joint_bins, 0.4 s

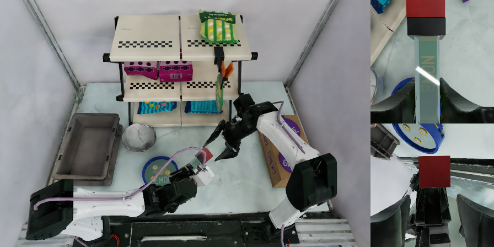R joints 17 94 81 -68 -38 55, 252 -95 190, -6 63 -77, -59 -65 -49, 63. L joints -77 80 41 5 -41 9, 198 -4 133, 79 -45 -42, -61 -62 -49, 28. Camera -129 18 925, 56 -2 -83, -2 -100 1

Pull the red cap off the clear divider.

133 128 121 141 129 135 195 128 128 128 128 128 128 0
